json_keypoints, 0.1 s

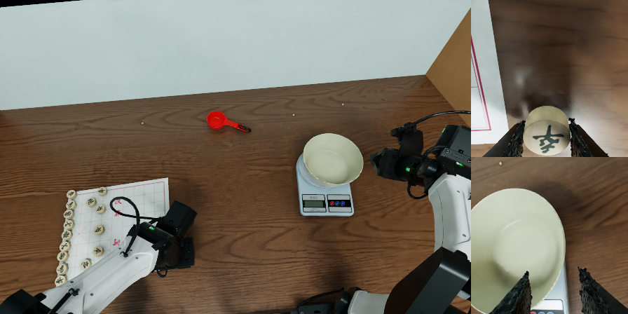R 338 -399 178, 67 12 -74, -13 -95 -27, 32. L 183 136 25, 7 -2 -100, 1 -100 2, 25. Camera 23 -15 813, 50 -3 -87, -10 -99 -2
{"right": {"points": [258.0, -413.1, 265.8, 341.4, -374.0, 184.6, 334.7, -423.7, 170.4]}, "left": {"points": [174.7, 138.0, 144.6, 183.0, 113.4, 25.3, 182.5, 158.0, 24.4]}}

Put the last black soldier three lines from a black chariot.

{"right": {"points": [257.9, -413.1, 265.7, 341.4, -373.8, 184.7, 334.7, -423.8, 170.5]}, "left": {"points": [165.7, 145.3, 171.5, 188.6, 113.2, 56.2, 188.4, 155.1, 52.2]}}
